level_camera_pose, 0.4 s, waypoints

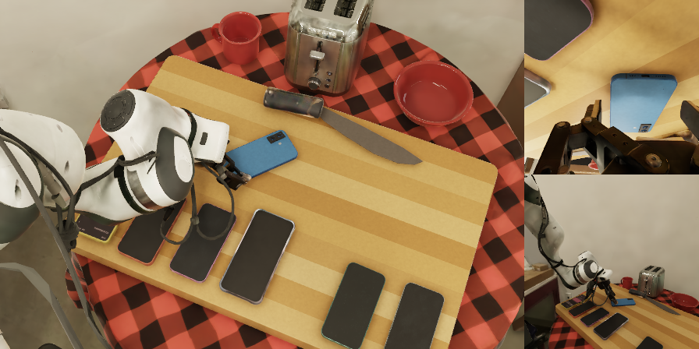R -48 1079 623, 47 85 23, -46 1 89, 88. Camera 1146, 0 88 48, 100 0 0
R488770406547585523454501589088

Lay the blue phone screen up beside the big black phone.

R487773406547585524454501589088
